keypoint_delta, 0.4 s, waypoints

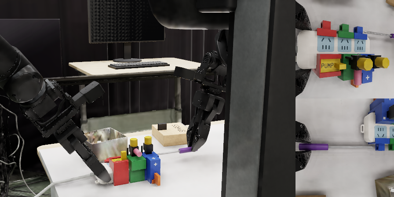R 131 367 1015, -31 94 -13, -38 0 92, 14. L -109 386 863, 54 81 23, 39 0 -92, 69. Camera 400, 0 21 98, 100 0 0

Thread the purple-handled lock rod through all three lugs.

R497501501495501512506501487 L500500500484500538516500463
